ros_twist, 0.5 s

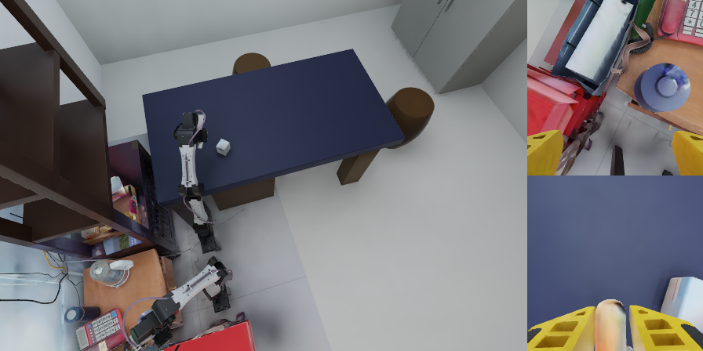R -123 -552 366, -21 -53 -82, -93 37 0, 21. L 232 258 319, 46 22 -86, 43 -90 0, 70. Camera -202 286 1568, -12 -40 -91, -96 29 0

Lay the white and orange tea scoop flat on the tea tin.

right_twist: {linear: {x: -0.180, y: 0.035, z: -0.035}, angular: {x: -0.03, y: 0.01, z: -0.38}}
right_gripper: {position: 0.017}
left_twist: {linear: {x: 0.000, y: 0.000, z: 0.000}, angular: {x: 0.00, y: 0.00, z: 0.00}}
left_gripper: {position: 0.071}
